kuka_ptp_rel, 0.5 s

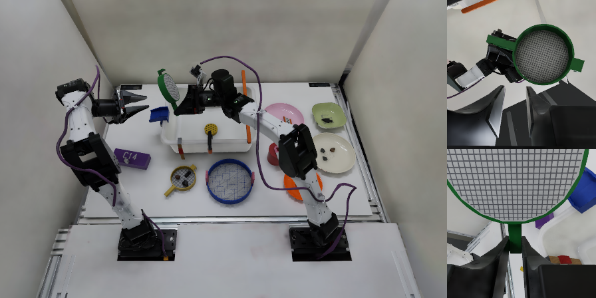R joints 39 132 117 0 -43 38, 394 192 254, 11 98 -18, 67 -21 -72, 14. L joints 25 111 109 -88 65 -67, 386 301 303, 38 -83 -42, 90 23 36, 26. Camera -201 36 959, 52 0 -85, -1 -100 0

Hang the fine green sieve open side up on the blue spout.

R: PTP_REL {A1 0.13, A2 0.56, A3 0.65, A4 0.23, A5 -0.21, A6 0.32}
R: GRIP(0.0)
L: PTP_REL {A1 -2.03, A2 -2.56, A3 -2.84, A4 5.12, A5 0.59, A6 -6.02}
L: GRIP(25.7)
